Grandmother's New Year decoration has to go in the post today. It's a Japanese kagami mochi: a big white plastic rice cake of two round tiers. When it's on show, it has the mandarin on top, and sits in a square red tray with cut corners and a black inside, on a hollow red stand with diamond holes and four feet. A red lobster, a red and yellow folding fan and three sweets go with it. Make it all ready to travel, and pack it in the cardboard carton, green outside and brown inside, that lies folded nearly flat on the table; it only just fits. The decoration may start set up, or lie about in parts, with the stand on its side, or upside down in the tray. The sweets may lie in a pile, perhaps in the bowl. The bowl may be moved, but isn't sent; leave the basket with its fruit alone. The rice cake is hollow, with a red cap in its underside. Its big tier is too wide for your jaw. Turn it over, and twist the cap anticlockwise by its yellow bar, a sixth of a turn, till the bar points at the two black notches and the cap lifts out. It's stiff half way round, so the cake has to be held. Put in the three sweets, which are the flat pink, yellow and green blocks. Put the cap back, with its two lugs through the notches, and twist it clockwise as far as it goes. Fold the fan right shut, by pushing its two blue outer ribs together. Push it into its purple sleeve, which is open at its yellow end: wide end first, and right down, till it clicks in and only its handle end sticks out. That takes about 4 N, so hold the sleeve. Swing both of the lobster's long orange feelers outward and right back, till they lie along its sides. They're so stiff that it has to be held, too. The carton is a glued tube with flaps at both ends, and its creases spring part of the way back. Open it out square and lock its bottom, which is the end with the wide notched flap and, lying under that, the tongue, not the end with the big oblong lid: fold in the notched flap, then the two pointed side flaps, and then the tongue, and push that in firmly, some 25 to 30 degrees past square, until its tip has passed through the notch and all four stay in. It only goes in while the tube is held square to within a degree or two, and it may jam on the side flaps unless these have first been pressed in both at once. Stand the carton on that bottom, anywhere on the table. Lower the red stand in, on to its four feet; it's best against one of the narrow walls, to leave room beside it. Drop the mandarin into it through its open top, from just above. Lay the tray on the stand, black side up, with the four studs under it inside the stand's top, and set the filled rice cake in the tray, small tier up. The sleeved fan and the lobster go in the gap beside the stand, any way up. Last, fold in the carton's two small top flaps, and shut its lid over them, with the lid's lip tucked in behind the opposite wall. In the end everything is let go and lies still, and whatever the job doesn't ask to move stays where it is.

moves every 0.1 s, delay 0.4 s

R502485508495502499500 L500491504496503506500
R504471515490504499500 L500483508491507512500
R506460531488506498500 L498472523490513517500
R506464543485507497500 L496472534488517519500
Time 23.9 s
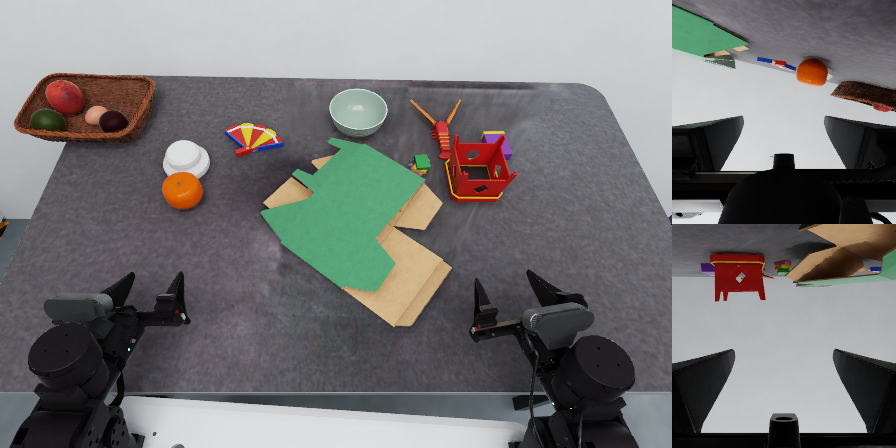C557 R572642316479522595402498479088 L436650312516526595403520511088

R503479559483507496484 L488484551488521518500
R501489569482507495484 L481495563488523517500
R499507576483507494471 L476513566491522512500
R497518578484507494479 L475523563495521508500
R496533572486506494473 L481532554497516504500
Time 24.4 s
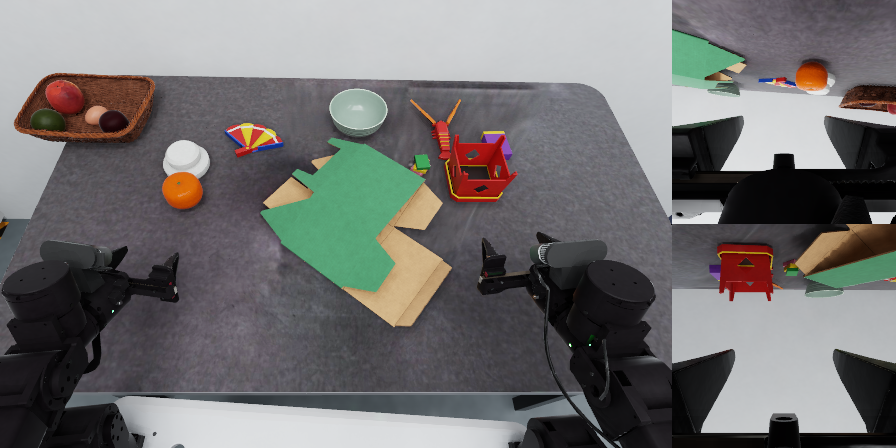C557 R573629330485541590401498484084 L432644321522549585403505522088

R496539567488505495483 L488532548500513502500
R497542555491504496491 L499530539501509501500
R498541547493503496500 L506528533502506500500
R500538538496503497500 L508514520502504500500
R502536533498502498500 L504503510
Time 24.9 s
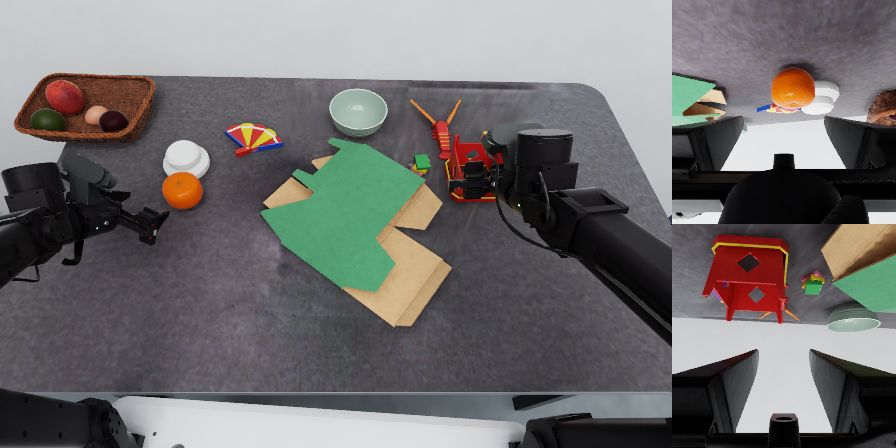C557 R570637366497565576400504492041 L420654349535565568412499547088

R503522520 L501497505
R503508509 L501499504
R502500504 L501499503
R502501503 L502499503
R502502502 L502500502
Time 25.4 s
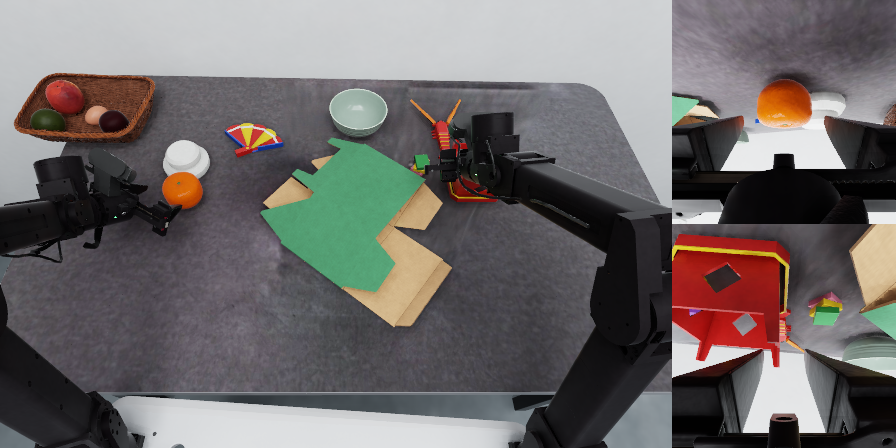C557 R569655385502573569400508494036 L420663358539565566415498553088

R502502502 L502500501
R502502501
R502502501
hold
hold
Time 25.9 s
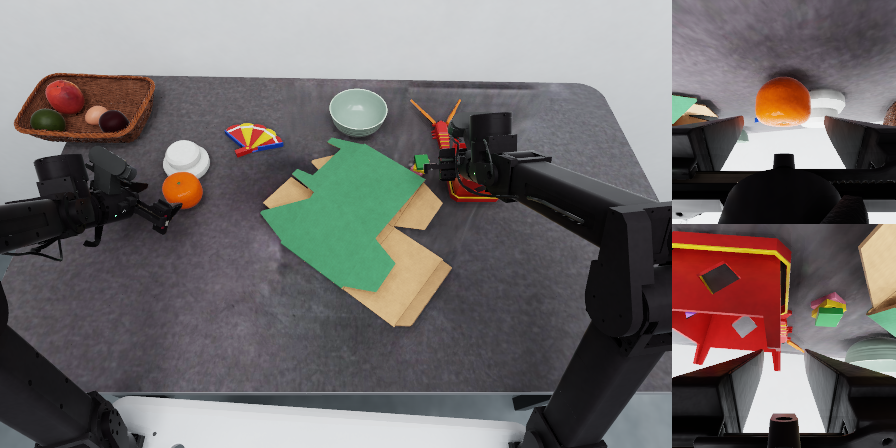C557 R569656386502572569400508495036 L420663359539564566415498553088

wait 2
R500506505 L503506506
R500511511 L506511512
R501514514 L508515516
R501514514 L506514518
R500513514 L506514518
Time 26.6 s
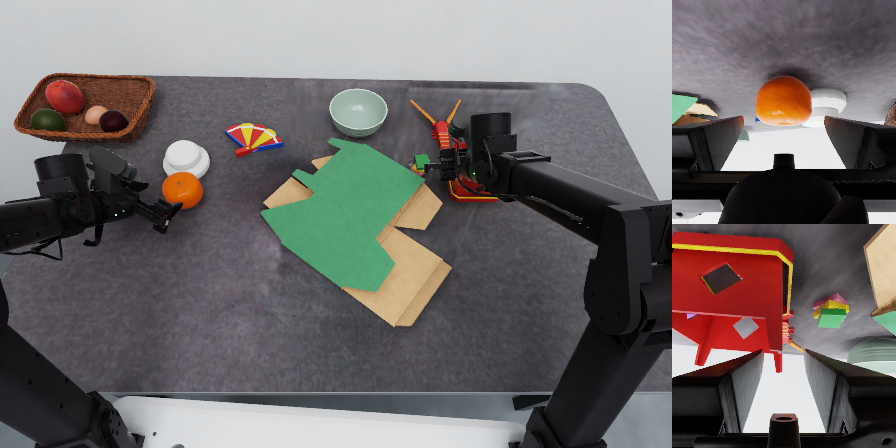C557 R570656387503572569400508495036 L421663359540564566416498554088

R500513514 L506514518
R499509510 L503509513
R499506506 L500505508
R498502503 L498501505
R498502501 L498501503
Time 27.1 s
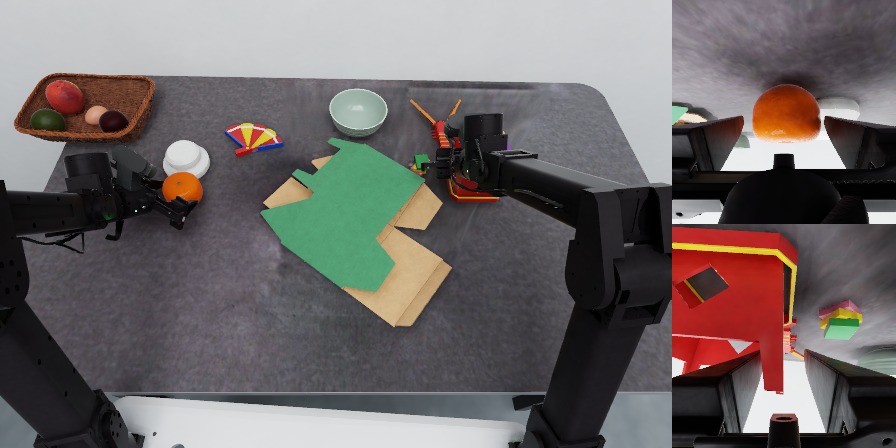C557 R571663393503572569400509496036 L425671366541564564417498555088

R499503499499500500464 L498501502501498500478
R499503499499500500464 L497501502501498500478
R499503499499500500478 L498501501500499500488
R498503499 L498502499500499501492
R498502498 L499501499500499500492
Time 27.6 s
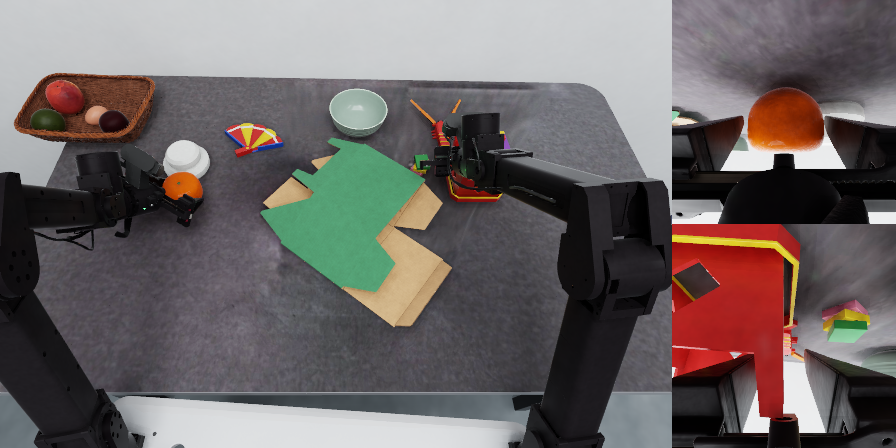C557 R571665396503572570400509496029 L427672369541564565416498555083

R498502498 L499501499500499500493
R499498499 L492485498499498500490
R500494498 L486470496499497501490
R500485498 L472462489500494500490
R499476499 L462463483501491500490
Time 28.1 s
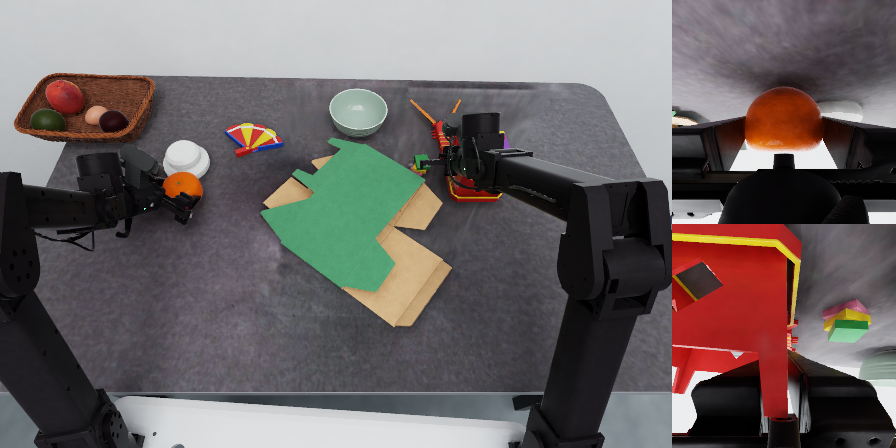C557 R571665396504572570400509496003 L426672369540563566416498554074

R508468494497500497498 L451471470500488500490
R517464490494500494498 L445477461500486500490
R530479476486500488498 L441484448500483499490
R539495465480499484498 L438488440500481499504
R545508451474498482498 L442500434500480499500
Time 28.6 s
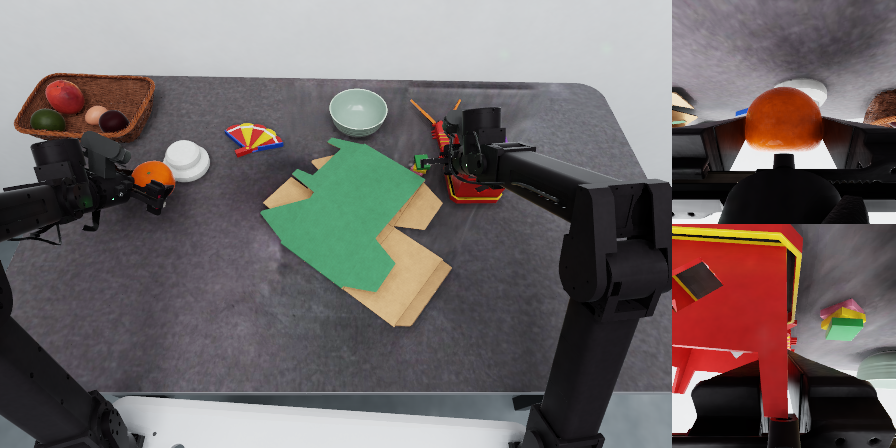C557 R571662394504575566401509495003 L414659364532564570410497543074

R547510445471496482498 L449510432501480500490
R547507437468494483498 L466522445501484500490
R547506431465493483498 L478526461502488501490
R548504418459489485498 L490523481503495502490
R549501408453487487498 L496519492503499502490
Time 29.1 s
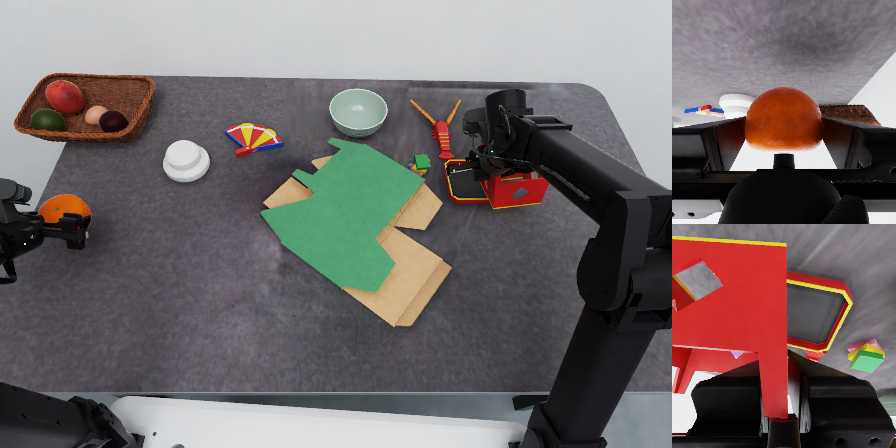C557 R585659380517589542404525488003 L385655337507565576401498510074

R543498408452486491498 L499512500504501502490
R536495414454486495498 L500508502503501502504
R525500432462487499498 L500504503503502502500
R520505445468489501498 L500504503502502501490
R512511466480493501498 L501504502
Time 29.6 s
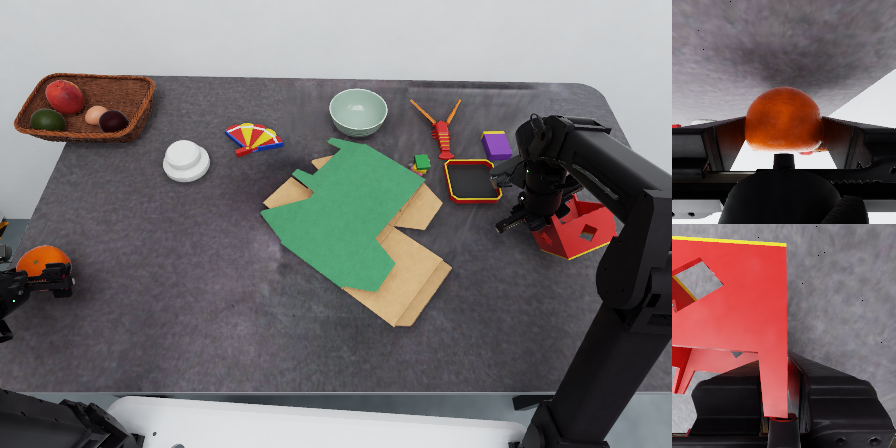C557 R606664345535593488414526456003 L378668322495566575400499494074

R507514480488496500498 L501502502
R503512491495498499498 L501500502
R502509496 L501499502
R502505497 L501498502502501501515
R502504497 L501498501502501501515
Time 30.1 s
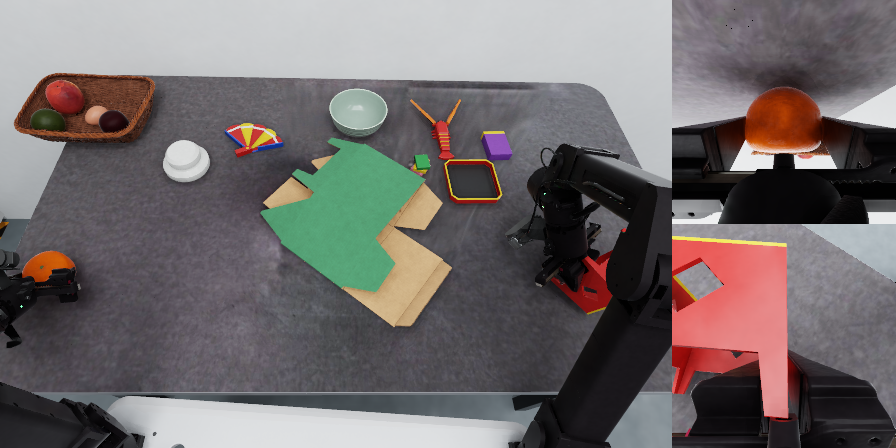C557 R615669319539578451422500437003 L378672322494565576400499494074

R502502497 L501498501501501500510
R501503497 L501498501
R500503498 L501498501
R499503499 L500498501
R499502499500500501534
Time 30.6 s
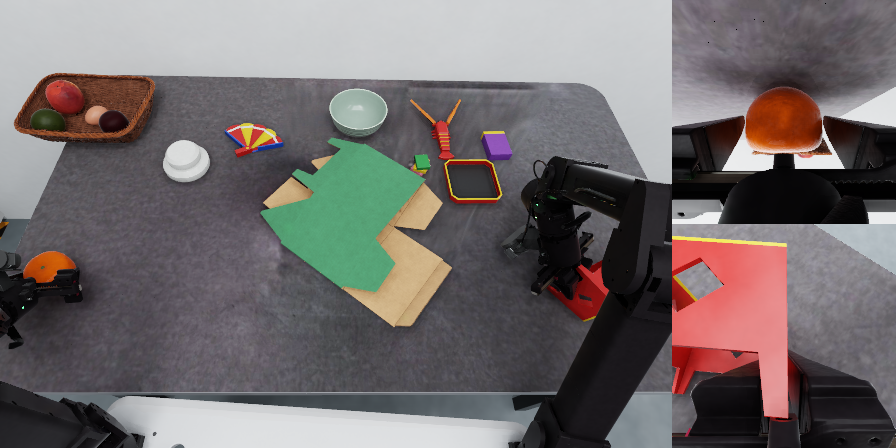C557 R616674318541576450423499436003 L378673322494564576400498494086

R499502499500500501534
R499500497499500501524
R499498496499500501505
R499498497
R500497498
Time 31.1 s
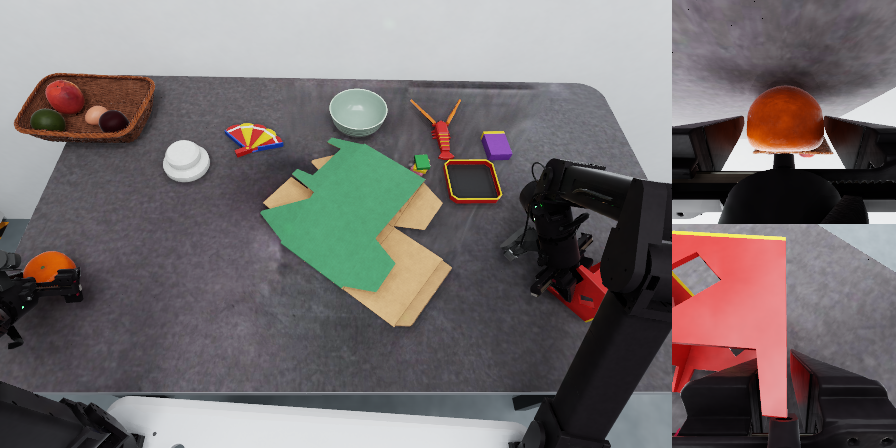C557 R616675318542576450423500436021 L378672322495564577400498495087

R500497498
R500498499
hold
hold
hold
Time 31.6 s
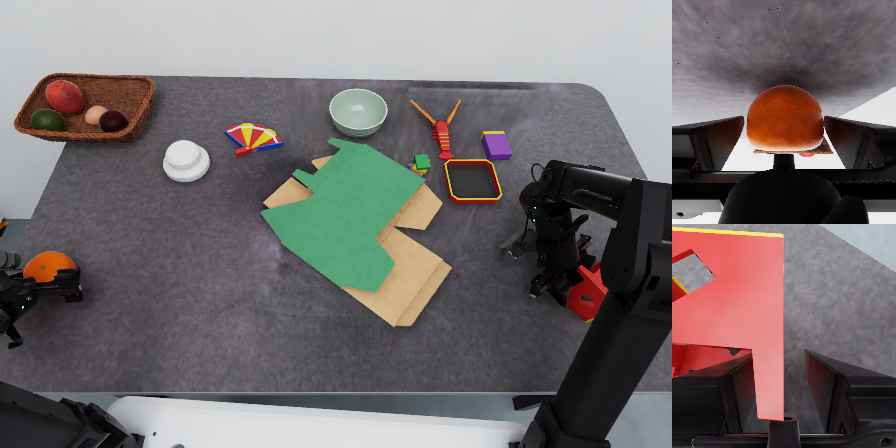C557 R616675317541576450423499436035 L378672322495564577400498495087

R492491512503502500500 L501487507498501503500
R484482524506503500500 L501474513496502505500
R474483537515507500500 L502472530496503507500
R469489542520510501500 L505481541495503507500
R462494552529515504500 L514488555498503506500
R458497560535518506500 L520490562501503505500
R452496569539520510500 L533496565506503502500
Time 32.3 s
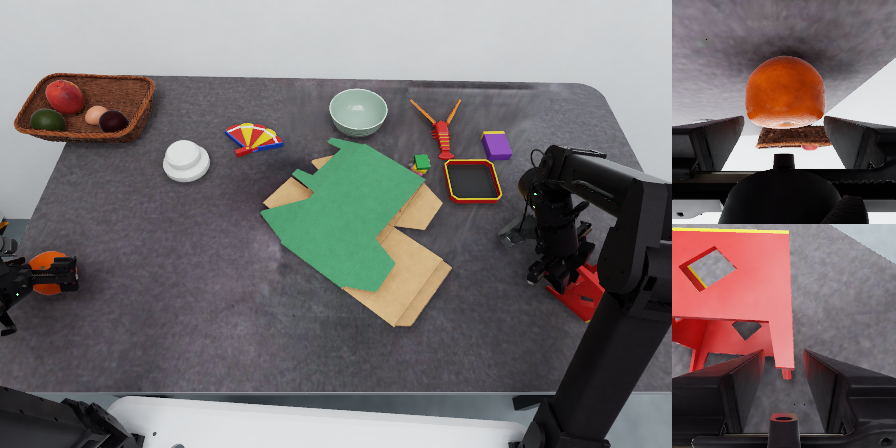C557 R612670324540579454422503437035 L378665327494564576400493498087

R450493575541521513500 L542499565510503500500
R450491574539519517500 L551504556513503496500
R450489571536517519500 L554504549515503494500
R455491565531514518500 L552505539514504492500
R459493561528511517500 L550506530512504490500
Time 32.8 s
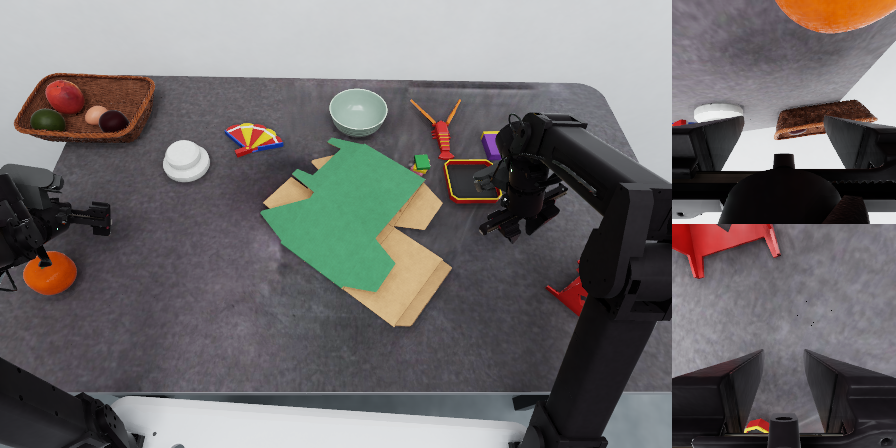C557 R594667349525596489409519463035 L389661354497563578402484509087

R471507551520508513500 L539504529510503491500
R480519543514506510500 L531502531508502493500
R490515527508504506500 L514500520505500496500
R495503516506502503500 L504499508502498498500
R497496511505501501500 L497500502
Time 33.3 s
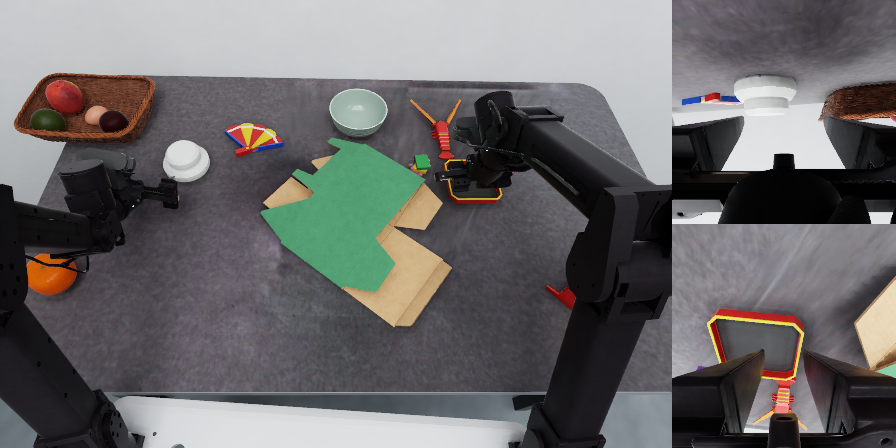C557 R573664376502595531401505490035 L415665374511547587402493517087

R498496509504501500500 L497500502
R498497508504501500500 L498501501
R499497508504501500500 L498502500
R500498507 L499502500
R500499504
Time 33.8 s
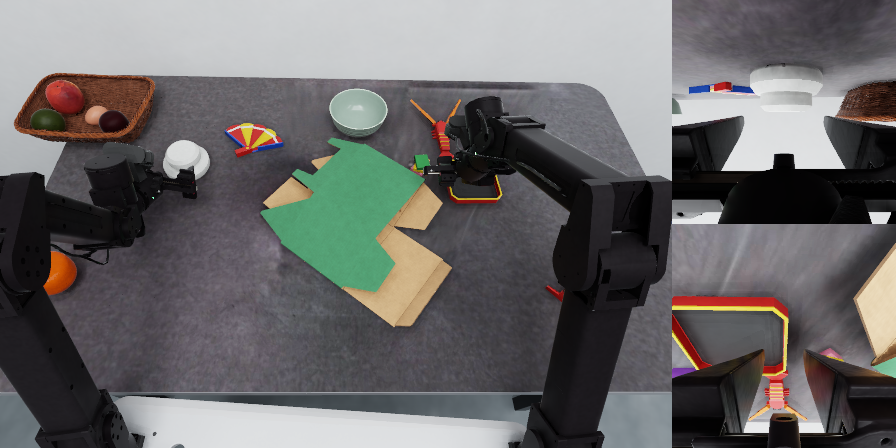C557 R570669383497593537400499494035 L421665381515542589402497518087

hold
hold
hold
hold
hold
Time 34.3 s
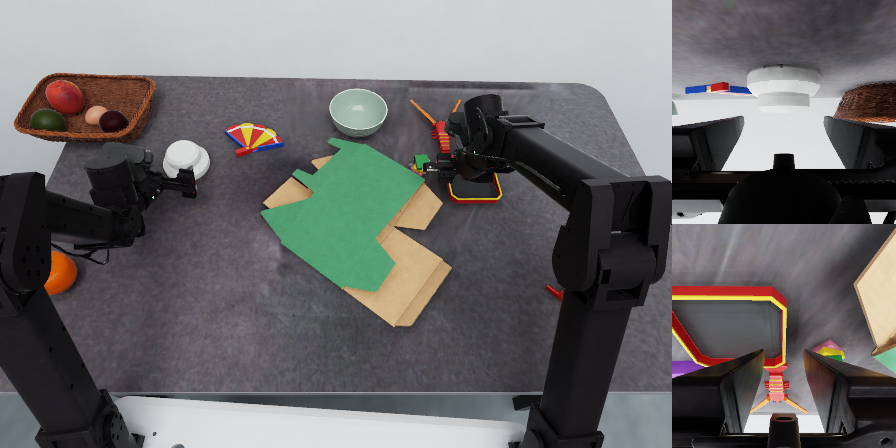C557 R570668385497592540400499494035 L420665381514542590401497517087

hold
L501504508
L502507517
R500511506 L502508522
R500522512 L502508523
R500523511 L502510522
R500517508 L503511522
R501507506 L502508515
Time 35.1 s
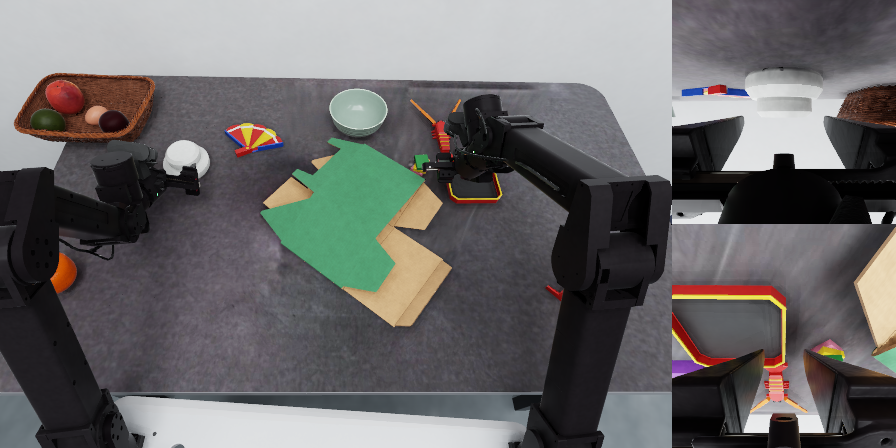C557 R569669385497592540400499494035 L421667385514542590401497517087

R501504504 L501505508
R501503502 L500502504
R501503501 L499501502
R502503499499500500464 L500500501500500500460
R502503498499500500464 L500500501500500500460
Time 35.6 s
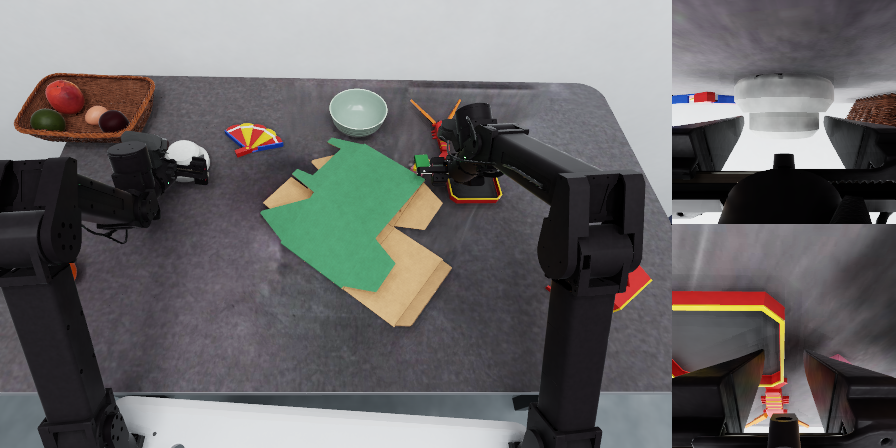C557 R569677389497592540400499494035 L422672394514542590401497517087

R500503498499499501479 L500500501500500500460
R499503498 L500500501500500500460
R500503498 L500500501500500500460
R500503498 L500500500500500500460
R503486496 L507486501500500495490
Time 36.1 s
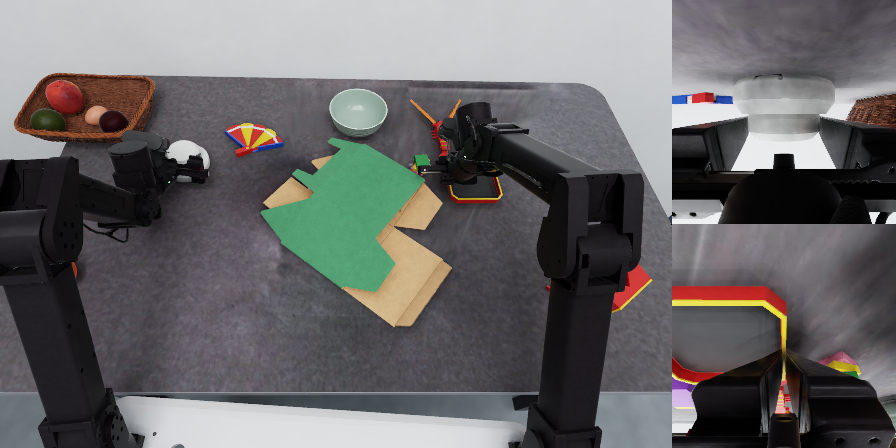C557 R570676390498591541400500495003 L422672395514542590401497517072

R507470495499500500498 L515471501500499489490
R522457485499503500498 L530466501501499479490
R535448480502505499498 L540463502503500472490
R552460463502507499498 L548469499502500465490
R561478449501508498498 L551473497500500461490
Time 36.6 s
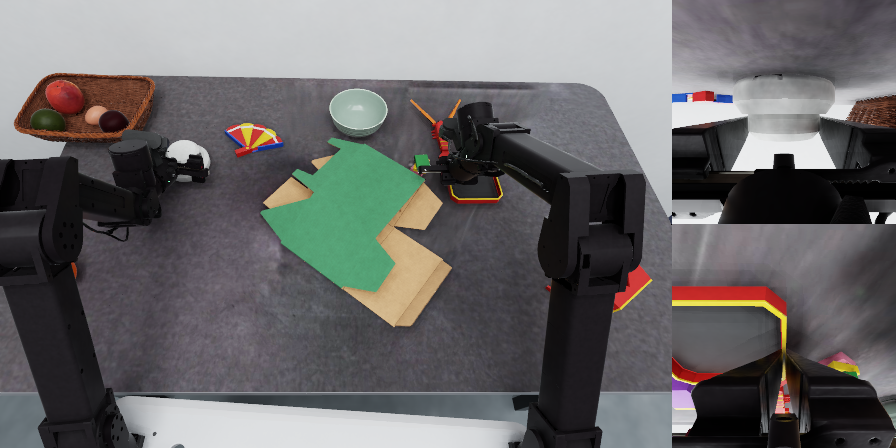C557 R570676389496592539400498494003 L423671394514543589401500516072

R553506451501507498498 L555477493498501457490
R541524461503505498498 L559477490496502454490
R520528480504502499498 L562477485492503451490
R507521495504500499498 L565477482489504449490
R503508507506499499498 L565479476485506448490
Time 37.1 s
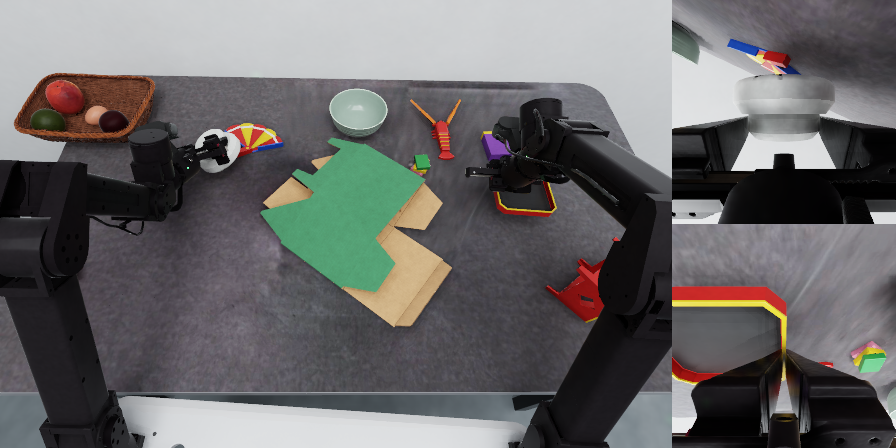C557 R591662371500593537400498505003 L444660393531536588413547511072

R501506507504499499498 L564479472482508448490
R502504506503500499498 L560481467478510450490
R502503505503500498498 L557482465476512453490
R502502503 L552481463475513457490
R501503502 L547482462474513460490
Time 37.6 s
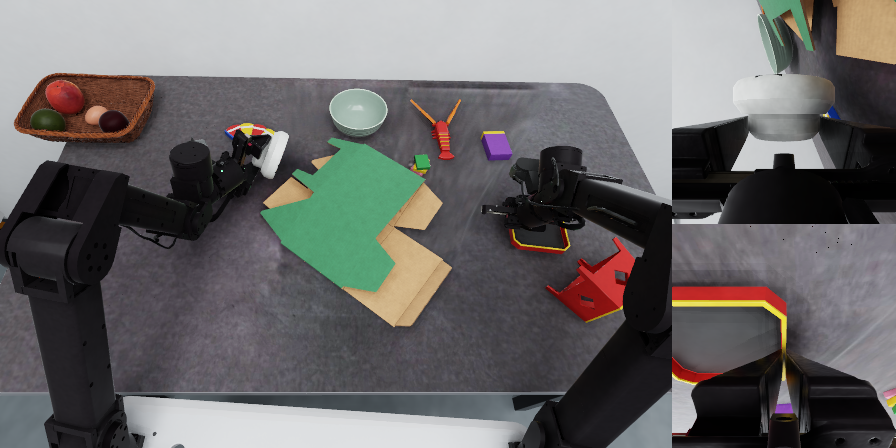C557 R598675361501593538400498508003 L474652384556520581470595496072

R500502501 L541482463475513465490
R499502499 L536482464475513469490
R499502499499500500528 L530483467477512474490
R500502499499500500528 L527483468479512477490
R501502499499501499519 L523484470480512480490
